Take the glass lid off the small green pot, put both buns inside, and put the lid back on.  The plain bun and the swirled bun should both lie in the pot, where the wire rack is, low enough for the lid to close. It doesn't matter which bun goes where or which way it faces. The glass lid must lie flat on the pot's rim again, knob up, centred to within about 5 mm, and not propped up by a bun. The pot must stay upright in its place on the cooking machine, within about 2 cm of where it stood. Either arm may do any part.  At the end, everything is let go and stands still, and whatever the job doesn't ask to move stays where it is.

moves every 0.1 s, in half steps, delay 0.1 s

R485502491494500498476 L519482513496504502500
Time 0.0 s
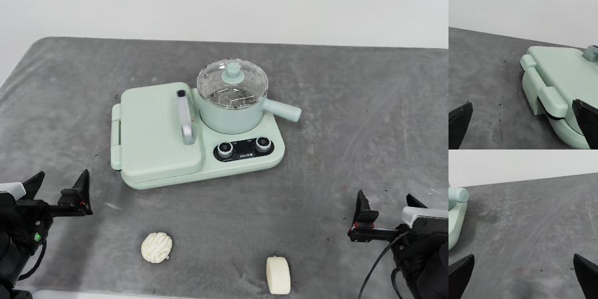C553 R569621322499525597599512498081 L426618333512520597598480492086

R473504480488498499476 L538464525492508505500
R476506478486502499487 L545440535496508506500
R486508477486504499500 L545436539497508508500
R488508479486504497500 L545442537495510508500
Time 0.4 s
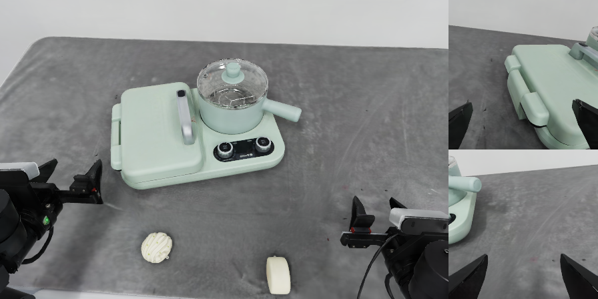C553 R564621319497533594599511500063 L434611338518527595598483486086

R495504488492504499500 L528464522496506506500
R495506488492506499500 L530466522494506506500
R487506485488504499500 L538460529491510509500
R485504483486504497500 L547450535489512509500
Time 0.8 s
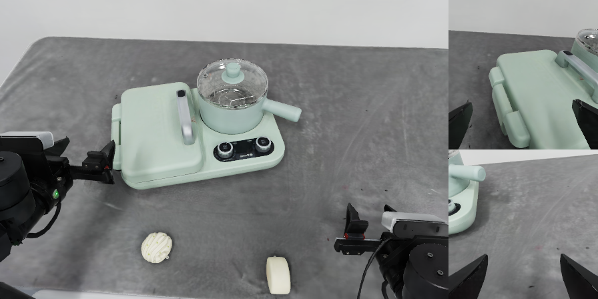C553 R560622316496538592599511500063 L441603344522532592597486481086

R495504490490506497500 L531470520492508507500
R493504488490504497500 L533476520491510509500
R485506483486502497500 L540468527487512511500
R485504483486504499500 L542464527489512511500
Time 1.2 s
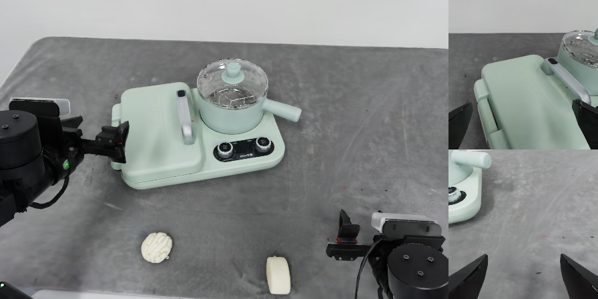C553 R556622313496547588600509500063 L449595350527540588596490475086

R485506481484506497500 L540470523489512509500
R478506477480504497500 L542474523489514511500
R474508476478504498500 L546472527489514511500
R474508474478504496500 L546474527489514511500
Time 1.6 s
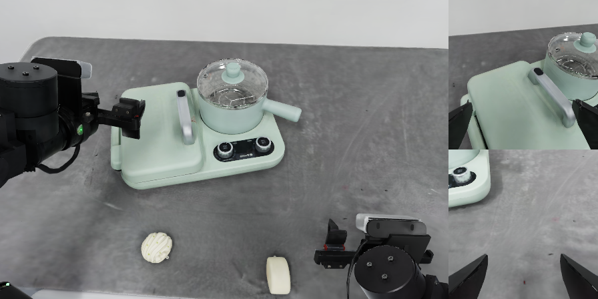C553 R551623309496557582600508500063 L456590355530547583595493469086

R474508474478504496500 L544478527489514509500
R476506474478504496500 L546480527487514509500
R474508474478502496500 L548486527487514509500
R472510472476502496500 L548490527489512509500
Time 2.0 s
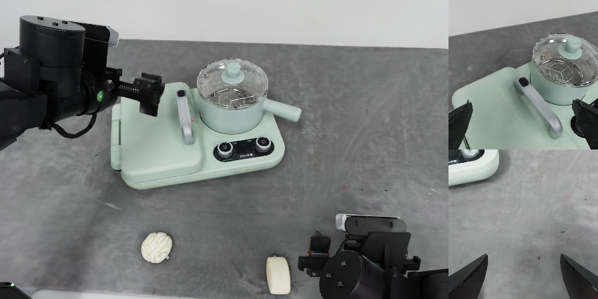C553 R544624304497570571600505499063 L466585362534555576592495462086

R470510472476500496500 L548498527489512509500
R470508472476500496500 L550502529489514509500
R470508472476500494500 L550508531489514511500
R472508470476500494500 L552510530489512511500
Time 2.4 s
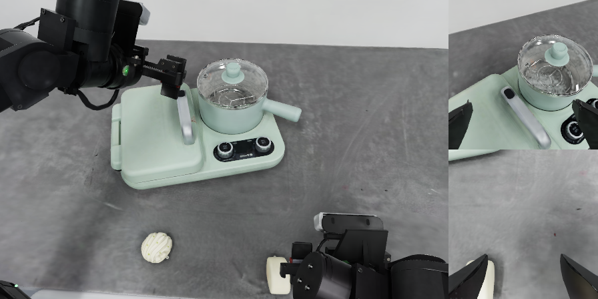C553 R538625299498580560600504499063 L474584367536561570590497456086

R472510470477498494500 L550514529489512509500
R472510472477498494500 L550516529489512509500
R472508472477498494500 L550518529489512509500
R472508472479498493500 L550520529489512509500
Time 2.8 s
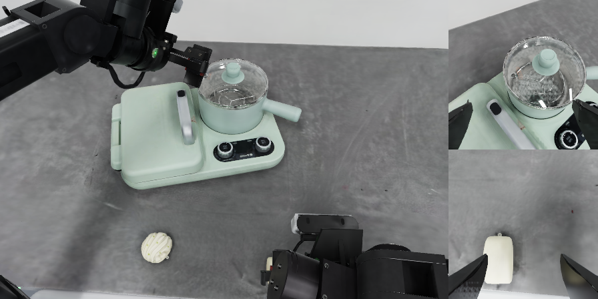C553 R531626294498588548600503499063 L483586374538567564587498451086

R487506481487500493500 L531516516492508505500
R489506485490500495500 L527518512492508505500
R489504485490500495500 L529514516494508504500
R487506485490498495500 L533518518494508504500
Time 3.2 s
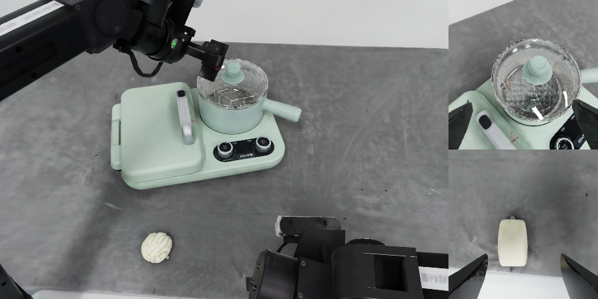C553 R526627290498592539600502500063 L489588378539571559585498447086

R493504488493500492500 L523516510494506504500
R497504490495500492500 L519512509496504504500
R497504492496500494500 L519512509496504504500
R497504492496500494500 L519514509496504504500
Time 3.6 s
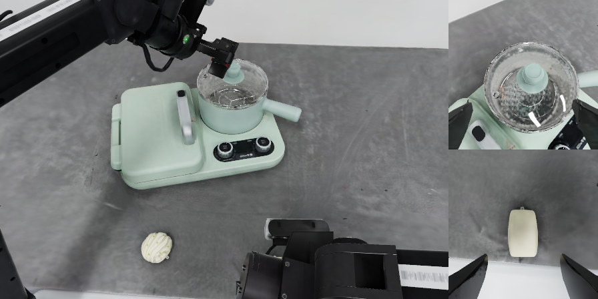C553 R524627289498593536600502500063 L492589380539572557584498445086

R497502492496500494500 L517514507496504504500
R497502492496498494500 L517512507496504504500
R499504492496498494500 L517514507496504502500
R502504494496500494500 L514514505496504502500
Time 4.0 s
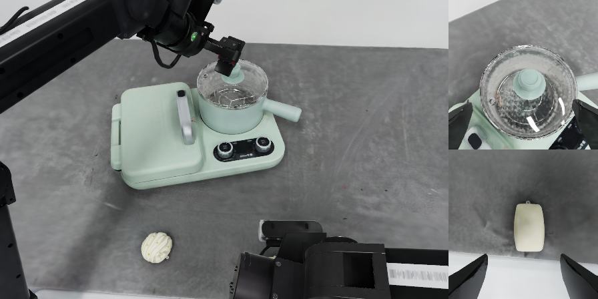C553 R522628287499594533600501500063 L494590381539574556583499444086

R504502498498500494500 L510512501
R506502500500500494500 L506510500
R508502501502500494500 L506508500
R508502501502500494500 L506508500
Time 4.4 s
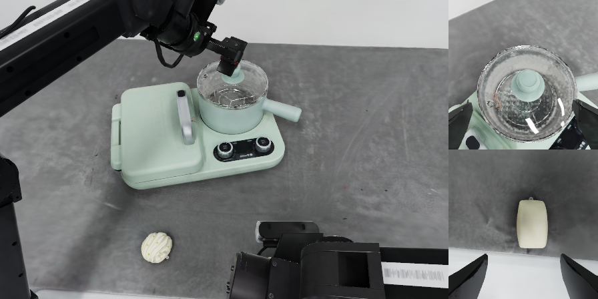C553 R521628287499595532600501500063 L495590382539574555583498444086

R508502501502500494500 L506508500
R506500502 L504508500
R504500502 L502504500
hold
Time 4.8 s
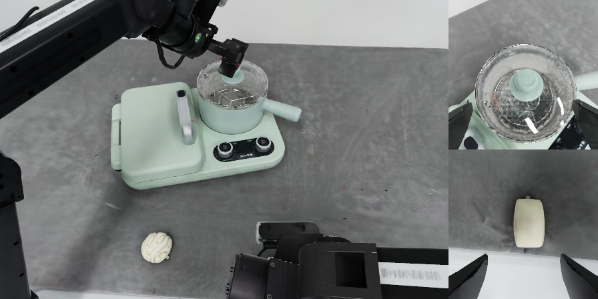C553 R522628287500595532600499500063 L496591381539575554582499443086

hold
hold
hold
hold
